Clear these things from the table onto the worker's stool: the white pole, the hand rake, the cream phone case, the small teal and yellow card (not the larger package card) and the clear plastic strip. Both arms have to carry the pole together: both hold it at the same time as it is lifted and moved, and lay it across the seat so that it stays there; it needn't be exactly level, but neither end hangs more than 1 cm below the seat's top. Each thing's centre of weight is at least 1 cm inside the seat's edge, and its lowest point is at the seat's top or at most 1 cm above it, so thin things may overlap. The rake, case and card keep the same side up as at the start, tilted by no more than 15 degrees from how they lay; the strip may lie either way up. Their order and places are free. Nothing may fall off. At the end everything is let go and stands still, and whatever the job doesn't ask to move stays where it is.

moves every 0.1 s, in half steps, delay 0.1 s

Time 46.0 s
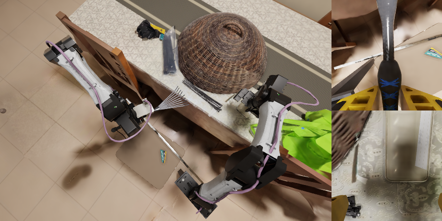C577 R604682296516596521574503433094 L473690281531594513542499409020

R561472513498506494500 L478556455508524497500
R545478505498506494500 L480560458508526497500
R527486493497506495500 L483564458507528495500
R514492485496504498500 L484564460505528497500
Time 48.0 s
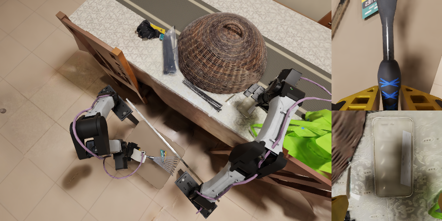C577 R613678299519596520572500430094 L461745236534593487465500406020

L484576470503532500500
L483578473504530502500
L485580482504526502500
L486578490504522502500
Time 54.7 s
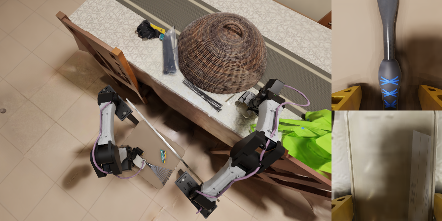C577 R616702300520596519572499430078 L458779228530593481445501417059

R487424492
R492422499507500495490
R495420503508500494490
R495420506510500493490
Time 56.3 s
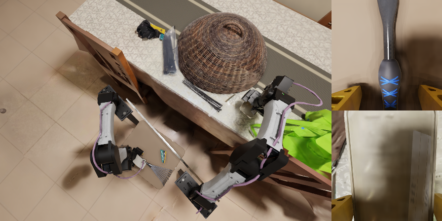C577 R614688298521596521572500430078 L458779228530593481445501417059

R496516498
R498518497
R499516498
R499516498
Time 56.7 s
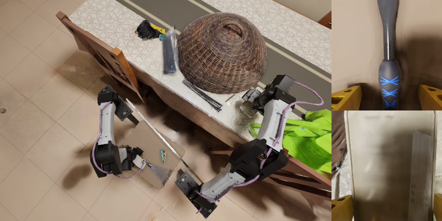C577 R614687299521596521571500430078 L458779228530593481445501417059

R499516498
R499514498
R499514498
R499514498
R499514498
R499510498
R499504498
hold
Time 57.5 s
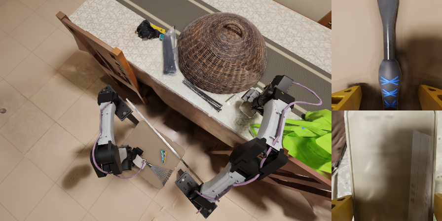C577 R614689298520596520571500430078 L458779228530593481445501417059

hold
R472502485499492498490 L500470500
R445502475499484498490 L500442500
R431490468502478499490 L499424496
R431454482510474493490 L498410487496502501500
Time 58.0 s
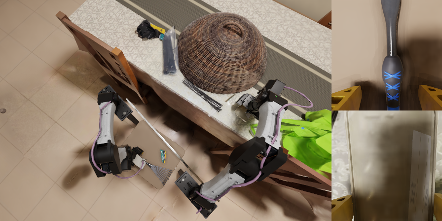C577 R608697293515598514573498432078 L458775230530594482444502417059

R439432494519472489490 L496410488497504502500
R439438489519470489490 L493410497
R432452484516470491490 L474420508506512508500
R429462479513470494490 L456430517511522512500
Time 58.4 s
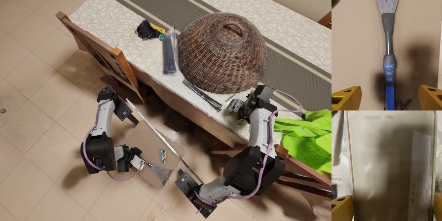C577 R595694288513597518581499442078 L458761228530593480444500417059

R428464482513470494490 L440438525514528517500
R427464480513468494490 L431442531518532519500
R427464480513468494490 L431440531519532521500
R429466479513470494490 L431440531519534521500
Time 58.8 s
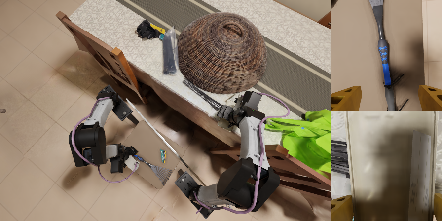C577 R582693282510597520589500454078 L450750230523595481435501424059

R428468478513470494490 L431442537519534521500
R426472479511470495490 L430444542522534521500
R425476477512470496490 L431448544524532520500
R423480478512470496490 L434448542524532517500
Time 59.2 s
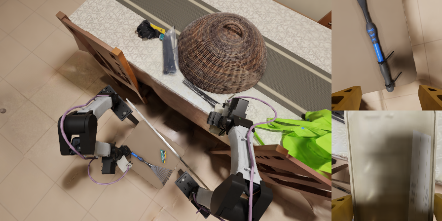C577 R569692276508597522595500468078 L441740232513598484423500436059

R424482475510472497490 L437450542524530517500
R423486478510472497490 L455466534519520513500
R425492480510472497490 L473480521512512511500
R425498480510472497490 L486490512507506507500
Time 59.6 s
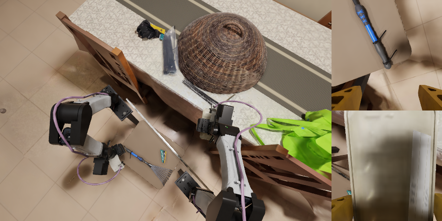C577 R556693270504597524598500482078 L433734237507599492416501446059

R426504481510472497490 L492492506505504507500
R426508486512474499490 L492492499502502506500
R429512489512476499490 L492490496499502506500
R431518492512478499490 L494492495
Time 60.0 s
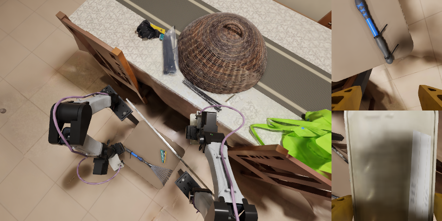C577 R543697265500597524600500498078 L432734238505600495415502447059

R432522497512480499490 L497492495
R434524500513482501490 L498496497
R436530503513484501490
R439538504512484499490
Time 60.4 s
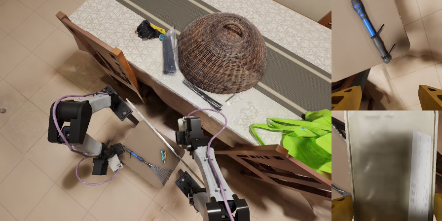C577 R530704261496597524599501512078 L431733238504600494415500448059

R439546504510486500490
R439548507510486500490
R440548513512488499490
R442546514512488499490
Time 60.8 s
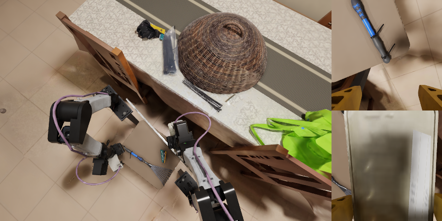C577 R519713258493597522597502523078 L431733238504600494415500448059

R443548516513488501490
R443548516513488501490
R441550517513488501490
R438550517513488501490
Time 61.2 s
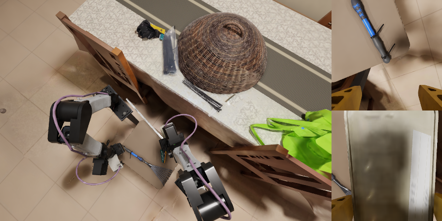C577 R510723256491597521595502533078 L431733238504600494415500448059

R437550518514488502490
R435546522514488502490
R432544528515488504490
R427542532516488506490
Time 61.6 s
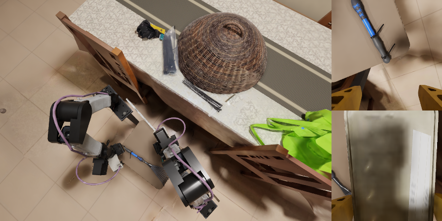C577 R501734253490598519591501541078 L431733238504600494415500448059

R426542530515488504490
R427546525515488504490
R427548522512486504490
R431548520512486504490
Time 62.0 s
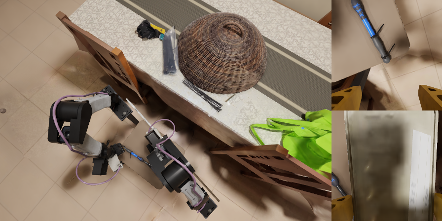C577 R490744253487597520587501550078 L431733238504600494415500448059

R432550518510488503490
R434552517510488503490
R436554516510488503490
R445562512508490501490
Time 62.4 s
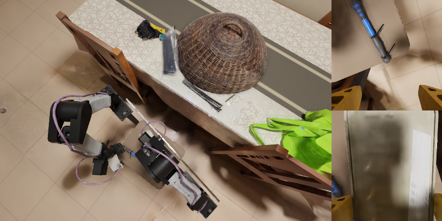C577 R480754253484597520582502557078 L431733238504600494415500448059

R452566512508490501490
R460566513508492501490
R473542514508496501490
R480536517508498501490
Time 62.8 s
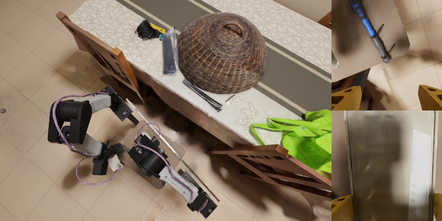C577 R474766252483597519578502562078 L431733238504600494415500448059

R485532518508500501490
R487536519508500501490
R493532515507500500490
R494526512506500501490
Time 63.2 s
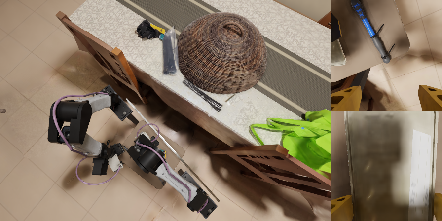C577 R472773252483597519578502563078 L431733238504600494415500448059

R490518514508500501490
R490514514508500501490
R490512514506500501490
R493512515506500501490
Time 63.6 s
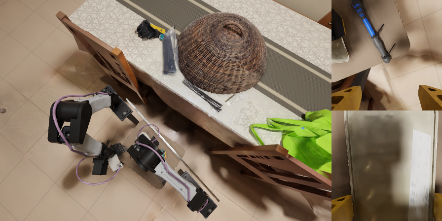C577 R472777252482596520578502563078 L431733238504600494415500448059

R495514513
R496512512
R498508511
R496502512
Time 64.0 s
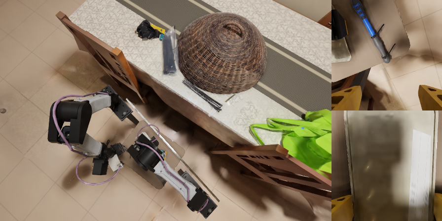C577 R472779252482596520578502563078 L431733238504600494415500448059

R495498513
R495498513
R496498512
R498498511
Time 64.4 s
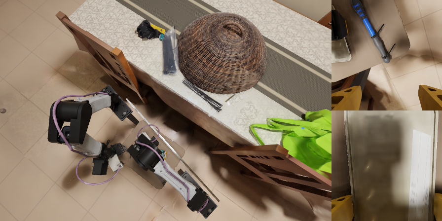C577 R471779253482596520578502563078 L431733238504600494415500448059

R500498507
R502500506
hold
hold
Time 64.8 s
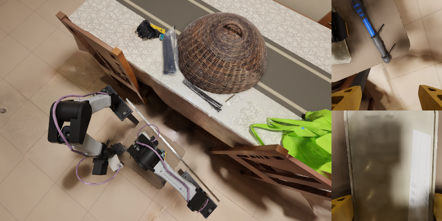C577 R471779254482596522578501563078 L431733238504600494415500448059

hold
hold
hold
R502500499500500500518
R500500497500500500518
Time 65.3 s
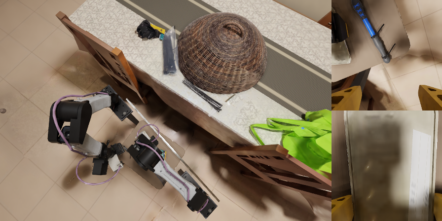C577 R471779254482596522578500563079 L431733238504600494415500448059

R500500497500500500513
hold
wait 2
R504462499
R506422498
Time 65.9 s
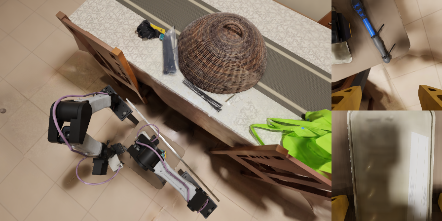C577 R471779254482596522578500563094 L431733238504600494415500448059

R519384509499510498500
R514356534501518502500
R536362551501532502500
R571384545496544498500
